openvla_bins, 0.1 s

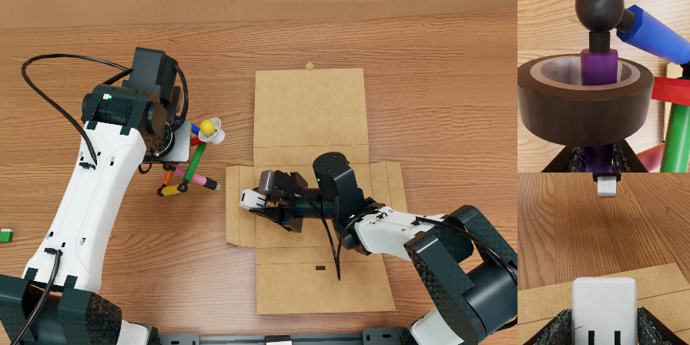R -3 57 859, -89 0 46, 17 -93 33, 34. L -159 -39 766, -1 14 99, 100 4 1, 13. Camera 895, -1 -36 -93

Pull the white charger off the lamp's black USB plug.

132 128 126 127 135 124 0 128 132 135 129 125 126 0
